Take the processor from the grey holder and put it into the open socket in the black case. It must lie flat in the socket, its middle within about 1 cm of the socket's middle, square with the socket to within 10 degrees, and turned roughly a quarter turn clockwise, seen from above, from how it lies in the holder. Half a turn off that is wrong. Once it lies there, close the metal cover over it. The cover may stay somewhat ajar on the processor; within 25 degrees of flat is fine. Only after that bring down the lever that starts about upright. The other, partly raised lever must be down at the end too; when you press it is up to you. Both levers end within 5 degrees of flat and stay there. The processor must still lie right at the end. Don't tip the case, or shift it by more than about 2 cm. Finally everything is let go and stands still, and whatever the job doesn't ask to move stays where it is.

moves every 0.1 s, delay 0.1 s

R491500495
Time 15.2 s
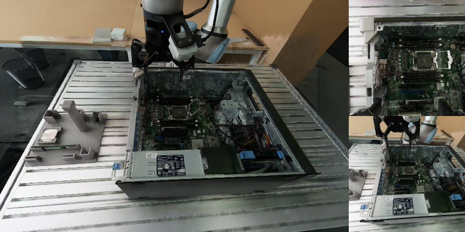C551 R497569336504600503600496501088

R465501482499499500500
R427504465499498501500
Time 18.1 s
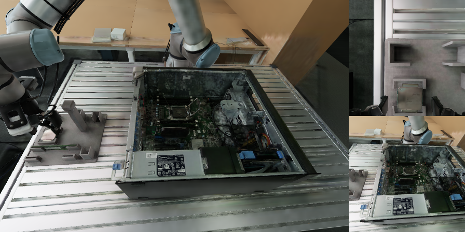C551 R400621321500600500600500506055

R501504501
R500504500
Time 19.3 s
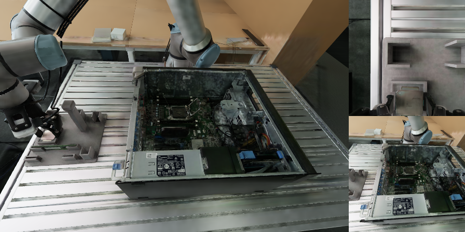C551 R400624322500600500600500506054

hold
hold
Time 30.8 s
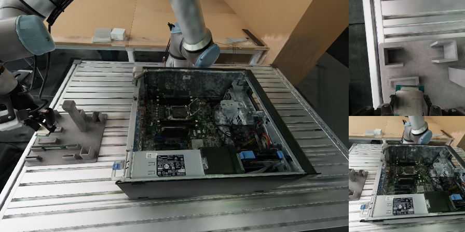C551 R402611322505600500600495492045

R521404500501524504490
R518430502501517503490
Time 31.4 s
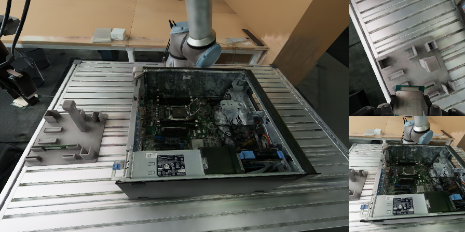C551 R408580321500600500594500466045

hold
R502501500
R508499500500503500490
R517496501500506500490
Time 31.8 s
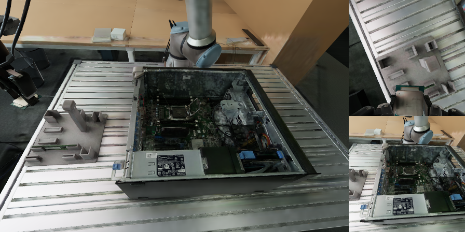C551 R409580322500600500594500466045

R527492501500509500490
R535491503500511500490
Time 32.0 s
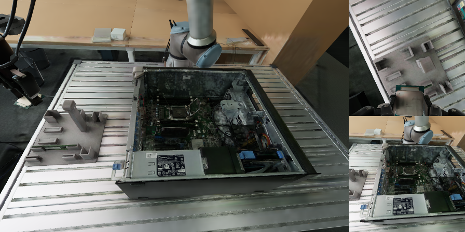C551 R412579322500600500592500462045

R543490504500514500490
R549489506500516500490
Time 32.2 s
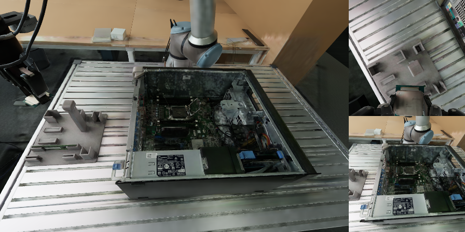C551 R418577322500600500589500455045

R554489508500518500490
R558490511500519500490
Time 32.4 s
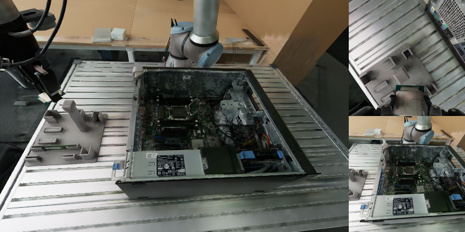C551 R427575323500600500584500446045

R562492514501520500490
R563493517501521500490
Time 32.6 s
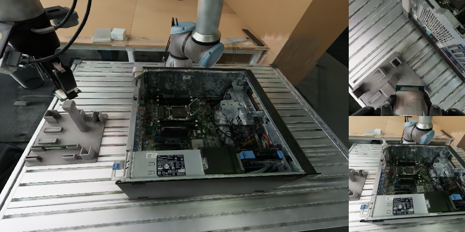C551 R441573326500600500575500433045

R564495520500522500490
R563498523500523500490
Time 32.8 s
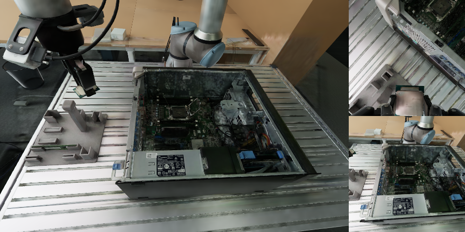C551 R449572328500600500567500426045

R562500524500523500490
R559502525500522500490
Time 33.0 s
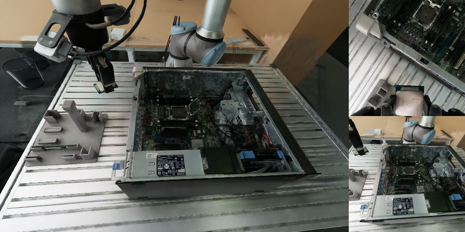C551 R461572332500600500556500417045

R556504527500521500490
R552507527500520500490
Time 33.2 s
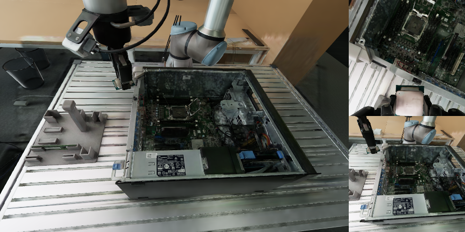C551 R471572337500600500543500410045

R548508526500519500490
R543509525500518500490
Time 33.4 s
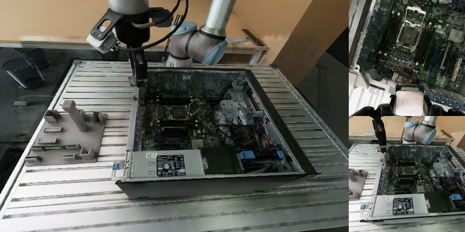C551 R481573342500600500532500405045

R537509523500516500490
R531509521500514500490
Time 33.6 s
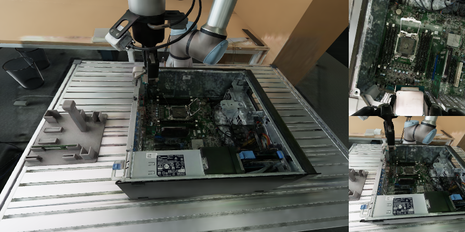C551 R488575346500600500521500402045

R525508517500510500490
R518506513500508500490
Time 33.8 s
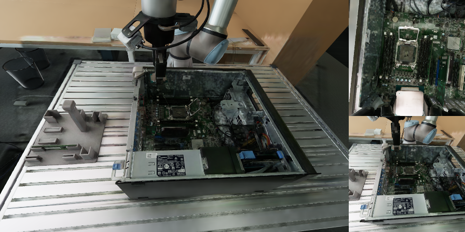C551 R495577350500600500511500401045

R511504508501505500490
R505502504
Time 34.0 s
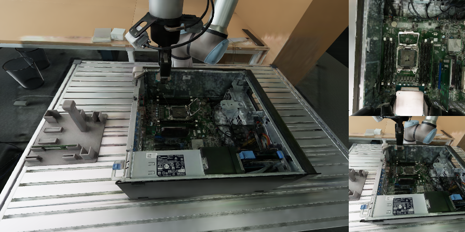C551 R497577352500600500508500400045

R502501502
hold
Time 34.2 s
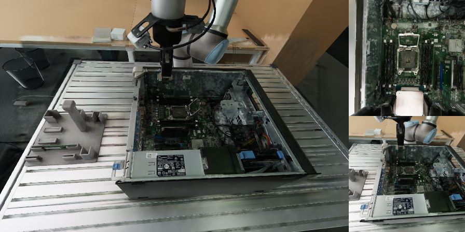C551 R498578352500600500506500400045

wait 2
R502508498
R510529494
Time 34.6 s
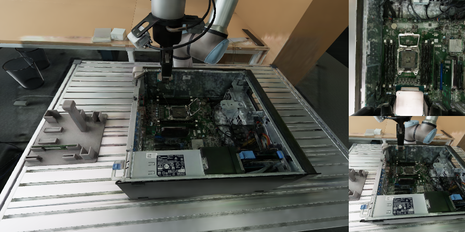C551 R498578352500600500506500400045

R521556491
R532575495
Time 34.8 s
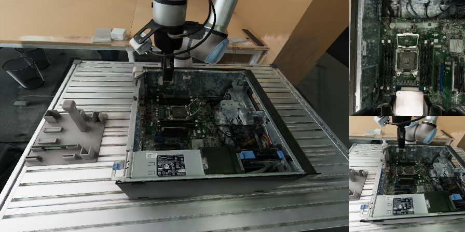C551 R501586350500600500506500400045

R537578502
R536567508
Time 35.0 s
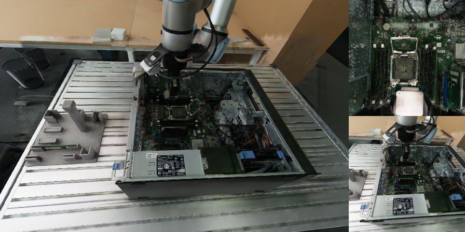C551 R506597350500600500506500400045

R526545509
R513521505
